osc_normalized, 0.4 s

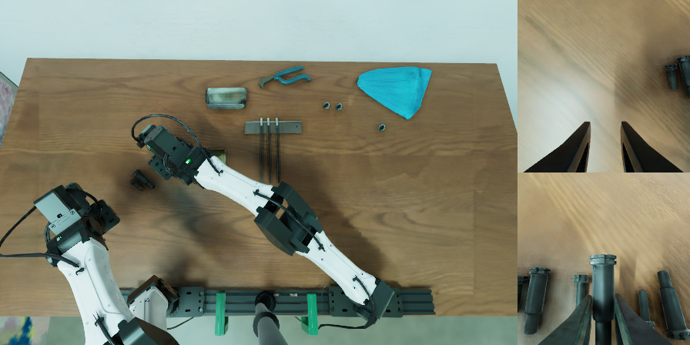R 389 296 56, 41 55 -73, 79 -61 -1, 17. L 196 417 121, 36 31 -88, 65 -76 0, 25. Camera 33 34 909, 34 -2 -94, 0 -100 2

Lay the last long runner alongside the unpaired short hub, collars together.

[-0.004, -0.003, -0.004, -0.004, 0.004, -0.002, 1.00, -0.002, 0.001, 0.000, 0.002, 0.004, 0.002, 0.45]
